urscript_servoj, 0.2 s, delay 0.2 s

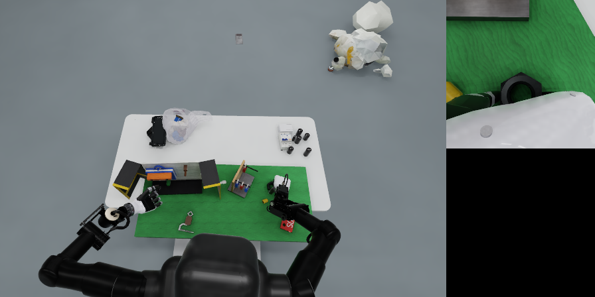R joints 59 -33 -6 72 -61 -13 -44, 477 -273 41, 21 46 -86, 91 -41 1, 45, tips -56 107 187, -62 174 204, -63 120 151, -83 124 141, -103 129 132. L joints -24 64 -31 -91 -48 2 23, 399 286 203, 85 -50 17, 16 -6 -99, 28, tips 36 113 188, 38 178 198, 43 126 147, 64 131 139, 85 135 132. Camera 34 -18 1286, 47 1 -88, 4 -100 1
servoj([1.0305, -0.5704, -0.1116, 1.2551, -1.0731, -0.2216, -0.7679]) # right
rq_move(131) # right
set_thumb([-0.056, 0.107, 0.187]) # right
set_index([-0.062, 0.174, 0.204]) # right
set_middle([-0.063, 0.120, 0.151]) # right
set_ring([-0.083, 0.124, 0.141]) # right
set_little([-0.103, 0.129, 0.132]) # right
servoj([-0.4144, 1.1190, -0.5412, -1.5870, -0.8438, 0.0289, 0.3996]) # left
rq_move(176) # left
set_thumb([0.036, 0.113, 0.188]) # left
set_index([0.038, 0.178, 0.198]) # left
set_middle([0.043, 0.126, 0.147]) # left
set_ring([0.064, 0.131, 0.139]) # left
set_little([0.085, 0.135, 0.132]) # left

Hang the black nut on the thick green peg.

servoj([1.1909, -0.6235, -0.2684, 1.3619, -0.9423, -0.2659, -0.7748]) # right
rq_move(255) # right
servoj([-0.4378, 1.0412, -0.5119, -1.5951, -0.8175, -0.0084, 0.5153]) # left
rq_move(123) # left
set_thumb([0.036, 0.110, 0.188]) # left
set_index([0.038, 0.183, 0.198]) # left
set_middle([0.043, 0.126, 0.146]) # left
